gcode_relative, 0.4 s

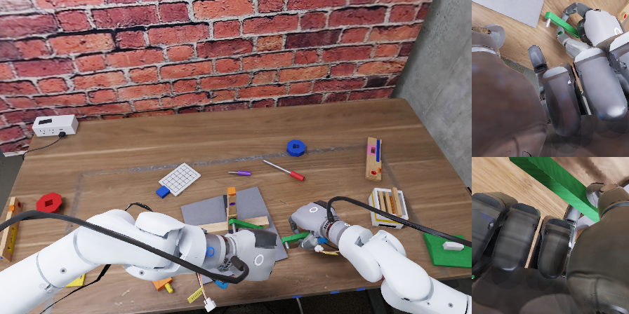R 419 -164 52, 4 -3 -100, -100 0 -4, 9, tips -51 -156 226, -50 -172 227, -26 -147 132, -5 -150 127, 11 -158 120. L 322 1 200, 64 1 -77, 0 -100 -2, 29, tips -73 148 216, -72 186 217, -34 149 119, -14 153 120, 4 157 115. Camera 41 66 873, 64 -10 -76, -15 -99 0

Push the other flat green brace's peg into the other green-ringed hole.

T1 G91 G1 X-37.9 Y43.7 Z-2.1 A0.3 B-0.3 C-7.9 S0.0
T2 G91 G1 X22.1 Y38.0 Z-20.4 A-2.3 B-9.7 C-0.7 S32.1
